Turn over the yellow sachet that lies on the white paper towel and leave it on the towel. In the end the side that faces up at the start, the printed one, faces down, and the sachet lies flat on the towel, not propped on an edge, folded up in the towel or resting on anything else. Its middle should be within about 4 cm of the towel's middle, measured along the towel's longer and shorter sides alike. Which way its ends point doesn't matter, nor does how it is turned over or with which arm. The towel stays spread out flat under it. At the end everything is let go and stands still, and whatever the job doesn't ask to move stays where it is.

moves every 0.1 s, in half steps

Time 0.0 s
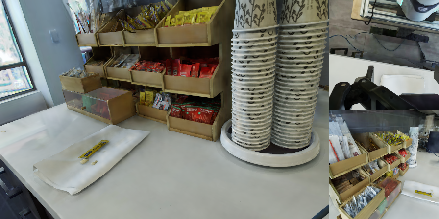C523 R421517330490596474414505550088e343449265

R506518522504500498500
R509534545508498497500
R515552567512498495500
R514562579514498495500
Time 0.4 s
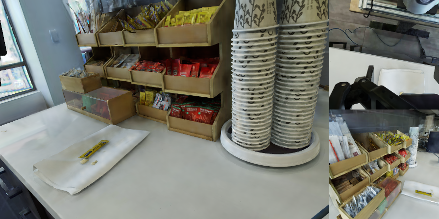C523 R423521335492597477413504549088e345448266

R512566585516498495500
R509550566512500497500
R507550566512502495500
R509552570514502495500
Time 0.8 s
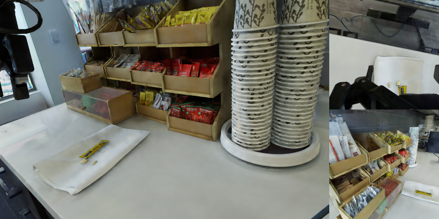C523 R425530344495598483412504548088e349445269

R511560577518500495500
R506548562514500497500
R506552562514500497500
R509556566514502495500
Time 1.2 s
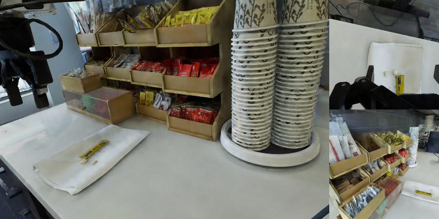C523 R427537353498599490412503547088e352443272

R509564574518502495500
R504552560514502495500
R504556560514500495500
R507560564516500495500
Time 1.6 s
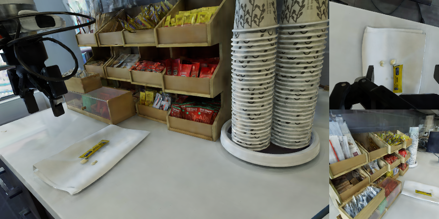C523 R429546362501600497411502546088e356441277

R509568570518500495500
R504556556514500497500
R506560556514500497500
R506564560516500495500
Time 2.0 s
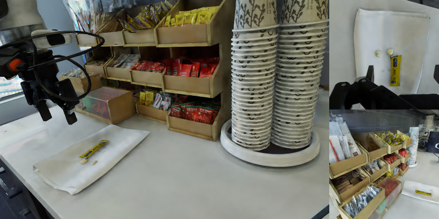C523 R431555369504600504411502545088e362439282

R508568562518500495500
R504560550514500497500
R503556544514500497500
R505548540514500497500
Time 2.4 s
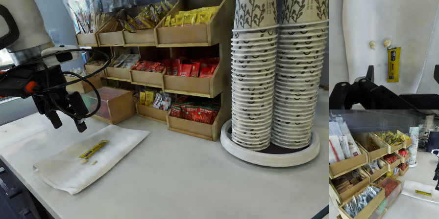C523 R432563376507599511410501544088e367438289

R505542536514500497500
R504538530512498497500
R504532526510498499500
R504526522508498499500
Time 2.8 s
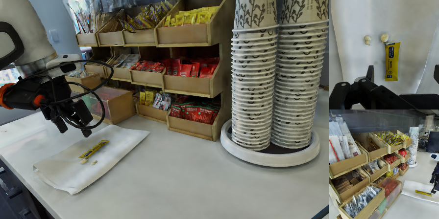C523 R432569380509598516410501544088e371437294

R503522518506498500500
R505520516506498500500
R505518516508498499500
R505518516508498499500
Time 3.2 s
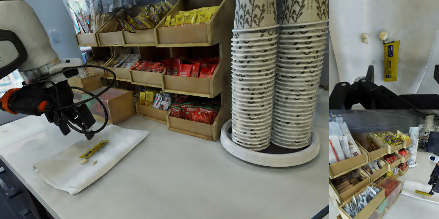C523 R433572382509598518410500544088e373437297

R503514512506498500500
R503510508
R502504506
R502502506
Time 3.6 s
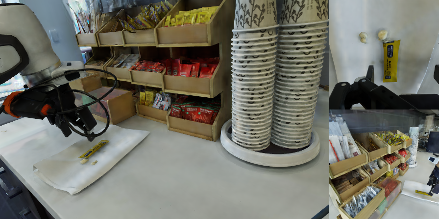C523 R433573383509598519410500544088e375438299

R502500504
R502500504
R502500504
R502500504
R502500504
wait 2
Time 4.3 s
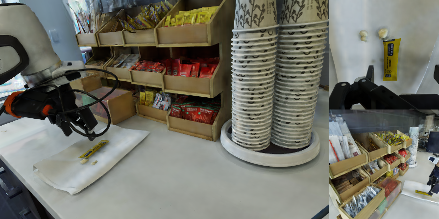C523 R433573383509598520410499543088e375438299

hold
hold
hold
hold
hold
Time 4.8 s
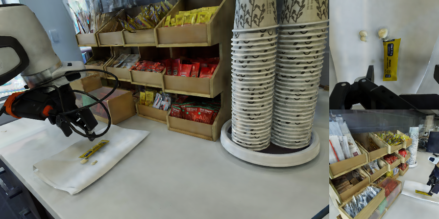C523 R433573383509598520410499543088e375438299

R504502498500500498460
R508506495500500498460
R510508493500500500460
R511512491500502500468
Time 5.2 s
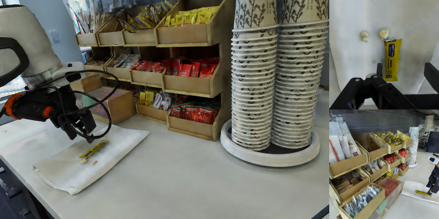C523 R434574383509597521410499543061e375438300

R513514491500502500478
R510514493500502500488
R508516495
R508518497
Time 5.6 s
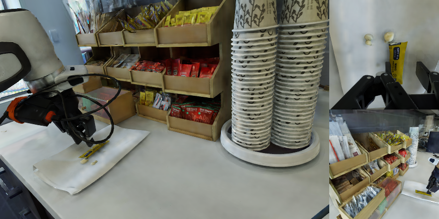C523 R435576382509597521410499544043e377438301

R506518498
R506518498
R504520500
R502518500
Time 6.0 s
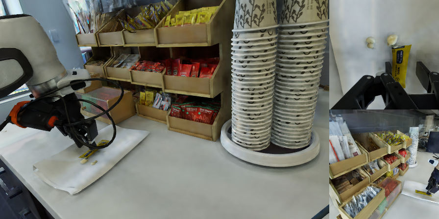C523 R436578381510597521410499544043e378438303

R502518500
R502520500
R502518502
R500516502
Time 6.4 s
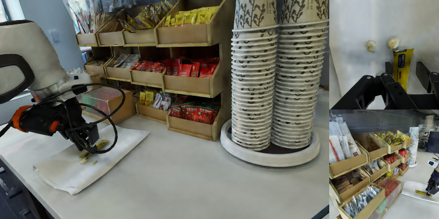C523 R436581381509597521410499544043e380438306

R500514502
R500512502
R500512502
R500512502
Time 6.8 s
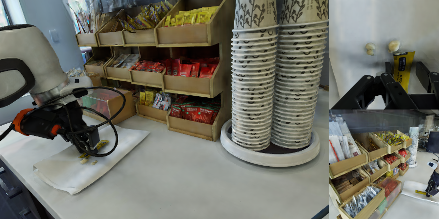C523 R436583381510597521410499544043e381439307

R500512502
R500512502
R500514502
R500500500
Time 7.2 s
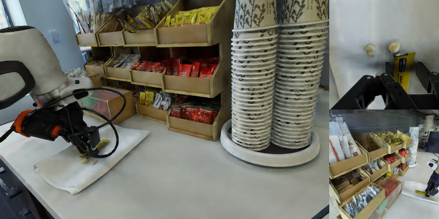C523 R437583381510597521410499544043e381439308

R500500500500500500500
hold
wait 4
R500500500500500500460
R500500500500500500460
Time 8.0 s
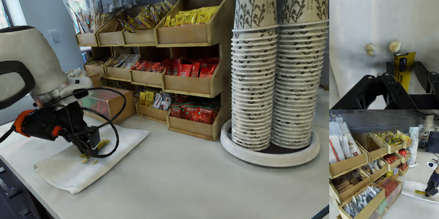C523 R437583381510597522411500545035e381439308

R498502498500500500460
R494504498498500502470
R494504498498500502471
R494504498498500502472
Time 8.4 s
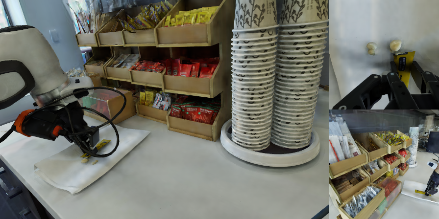C523 R437583382511597522411500545028e381439308

R494504498498500502472
R494504498
R494504498
R494504498
R496504498
R496488498496502506490
R496474498497504510490
R496460498492514523490
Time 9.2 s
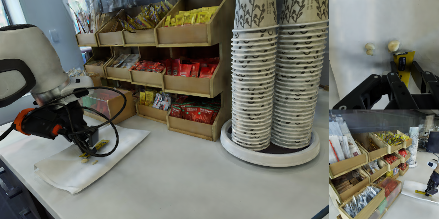C523 R436582381508598520411498545028e381439307

R498448500490522533490
R506444506489528539490
R515444511491532541490
R517450513491534541490
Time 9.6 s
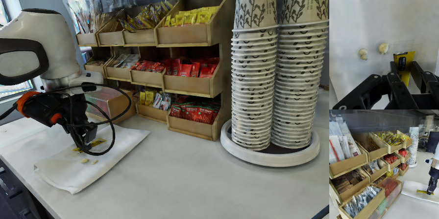C523 R434577381490599514419484556028e381438305

R517456513489534543490
R519464515487534543490
R521468515485534543490
R523472516485534543490
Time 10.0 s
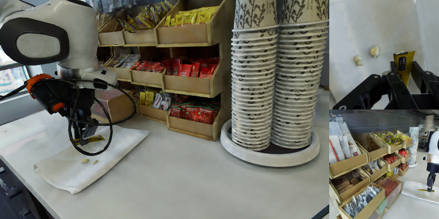C523 R433572381470595511434471569028e384439307

R523472516485534543490
R523472516485534545490
R523472516485534545490
R523472516485534545490
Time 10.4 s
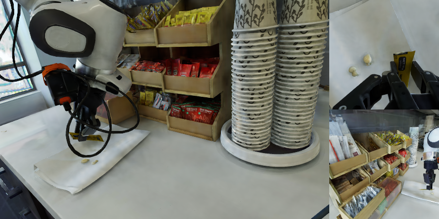C523 R433568382451586512453463580028e390441314

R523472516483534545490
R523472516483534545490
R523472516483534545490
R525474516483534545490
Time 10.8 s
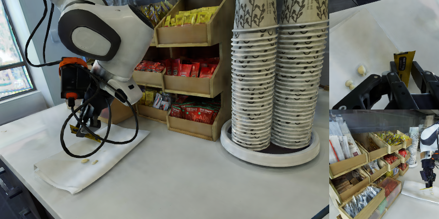C523 R432565384435574515475460588029e397445319

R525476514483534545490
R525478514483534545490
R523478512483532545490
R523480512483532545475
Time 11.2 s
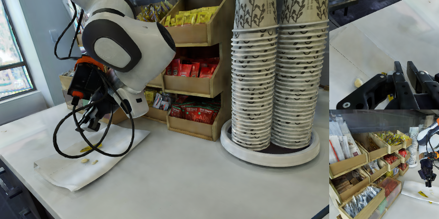C523 R433563385422559522498463593011e404450324

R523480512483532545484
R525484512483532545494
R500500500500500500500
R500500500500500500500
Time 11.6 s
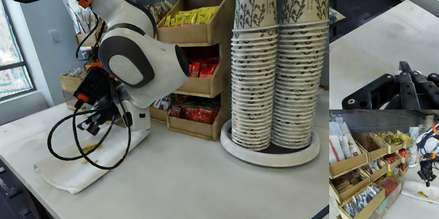C523 R433563386416547528513468594000e409454327

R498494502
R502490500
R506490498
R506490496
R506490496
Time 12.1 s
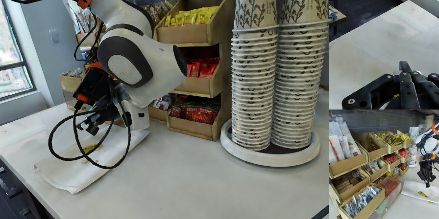C523 R432563387416547527512467594000e409453327

R504494496497500488540
R502496494496498478540
R495502492493496464540
R489504489493492454540
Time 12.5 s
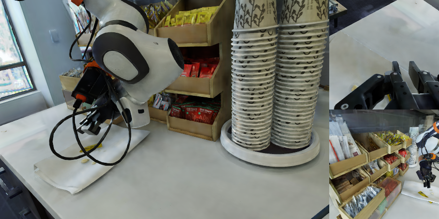C523 R433565387421555526508467594026e406451326

R483504487492492448535
R481502485492492444526
R481502483492492444517
R483502481492492444508
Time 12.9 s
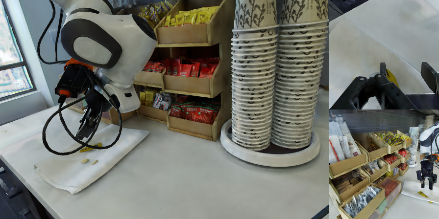C523 R431567388436574521495469595057e396445320

R485502481494494444500
R487504481494494444500
R487504481494494444500
R489504481494494442500
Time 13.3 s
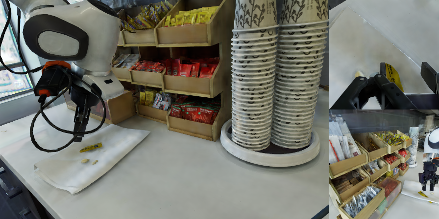C523 R429570387457589516483475595057e387440312

R489502483494494442500
R491502485496492444500
R493500486496492444500
R495502488498492444500
